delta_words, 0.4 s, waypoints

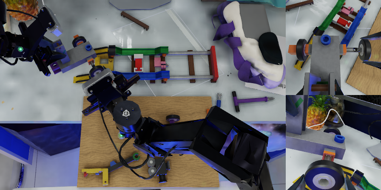R -110 729 355, -51 9 86, 82 -25 51, 39. L -202 681 394, 64 70 30, 50 -9 -86, 22. Camera 855, 1 93 37, 100 -1 0

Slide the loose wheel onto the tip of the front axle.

R left 4 down 2 away 8 tipaway 0 close 39 L left 1 tipaway 0 close 22
